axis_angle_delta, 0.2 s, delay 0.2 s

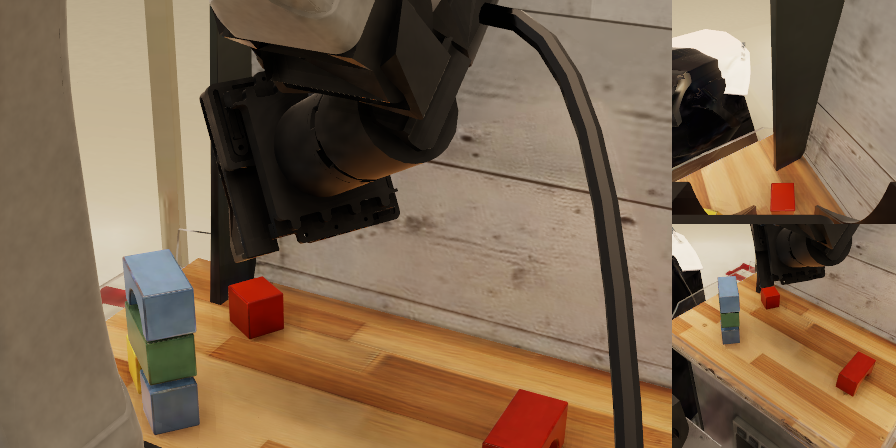R 340 95 78, 45 74 -50, 86 -51 1, 51. Camera -205 -241 390, 80 43 -42, 48 -88 0

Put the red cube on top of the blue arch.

position: -0.1 0.5 -1.2; rotation: 0.92 -0.09 0.38 2.8; gripper: 5.0
